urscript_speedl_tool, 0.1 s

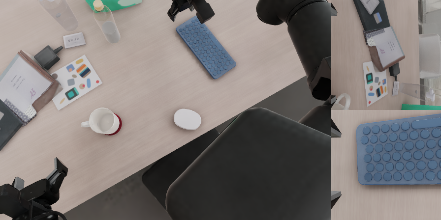R 64 775 525, -7 100 5, -84 -3 -54, 79. L -357 626 -51, -38 58 72, 89 2 46, 107. Camera 833, 0 99 17, 100 0 0

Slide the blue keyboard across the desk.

speedl(in_tool([-0.010, -0.037, 0.004, 0.10, -0.07, -0.10]), a=5) # right
rq_move(67) # right
speedl(in_tool([0.000, 0.000, 0.000, 0.00, 0.00, 0.00]), a=5) # left
rq_move(0) # left
